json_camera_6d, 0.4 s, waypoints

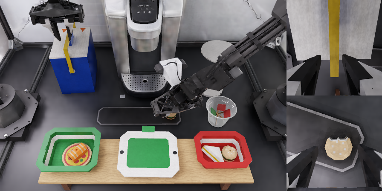R 94 43 795, -14 27 95, 94 -26 21, 51. L -251 -184 771, 1 69 72, 100 -6 4, 27. Camera 668, -1 -68 -74
{"right": {"position": [0.094, 0.043, 0.795], "rotation": [-0.306, -0.927, 0.217, 0.942, -0.262, 0.210], "gripper": 0.051}, "left": {"position": [-0.251, -0.184, 0.771], "rotation": [-0.068, -0.721, 0.690, 0.998, -0.056, 0.041], "gripper": 0.027}}

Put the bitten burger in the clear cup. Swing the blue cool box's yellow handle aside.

{"right": {"position": [0.094, 0.063, 0.821], "rotation": [-0.251, -0.940, 0.232, 0.962, -0.214, 0.171], "gripper": 0.052}, "left": {"position": [-0.248, -0.179, 0.783], "rotation": [-0.081, -0.724, 0.685, 0.997, -0.060, 0.054], "gripper": 0.028}}
